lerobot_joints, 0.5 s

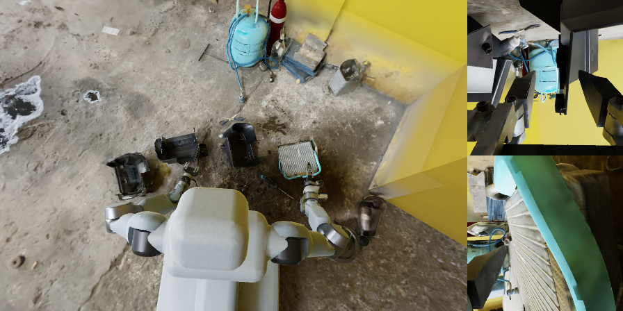R joints -60 45 -21 47 151 2 -39, 456 -498 55, 93 -5 -36, -37 -10 -92, 90. L joints 52 -47 45 -71 140 39 31, 457 204 104, 94 -26 -24, 28 96 6, 40. Camera 12 -43 1502, 32 1 -95, 6 -100 1
{"right_j1.pos": -59.6, "right_j2.pos": 44.8, "right_j3.pos": -21.3, "right_j4.pos": 47.4, "right_j5.pos": 150.7, "right_j6.pos": 2.2, "right_j7.pos": -39.5, "right_grip.pos": 88, "left_j1.pos": 52.4, "left_j2.pos": -47.3, "left_j3.pos": 44.6, "left_j4.pos": -70.8, "left_j5.pos": 140.1, "left_j6.pos": 39.2, "left_j7.pos": 30.7, "left_grip.pos": 40}

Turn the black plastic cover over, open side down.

{"right_j1.pos": -70.3, "right_j2.pos": 41.0, "right_j3.pos": -13.6, "right_j4.pos": 57.9, "right_j5.pos": 148.5, "right_j6.pos": 5.7, "right_j7.pos": -38.6, "right_grip.pos": 89, "left_j1.pos": 55.2, "left_j2.pos": -50.1, "left_j3.pos": 38.5, "left_j4.pos": -66.7, "left_j5.pos": 141.8, "left_j6.pos": 38.6, "left_j7.pos": 27.1, "left_grip.pos": 40}
